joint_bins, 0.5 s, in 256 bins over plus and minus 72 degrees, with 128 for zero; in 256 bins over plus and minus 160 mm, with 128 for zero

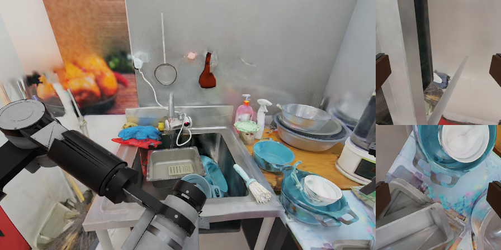R joints -6 45 59 -123 96 135 32, 445 -450 483, 32 -2 -95, 59 -78 22, 74. L joints -21 109 8 -101 -87 83 -30, 438 0 297, 39 1 -92, -92 -1 -39, 74. Torso joints 476. Base. Head 0 28. Camera 123 2 797, 89 -1 -46, 0 -100 1

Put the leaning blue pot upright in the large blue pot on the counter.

128 128 128 128 128 128 128 255 128 128 128 128 128 128 128 255 128 147 130 129 128 128
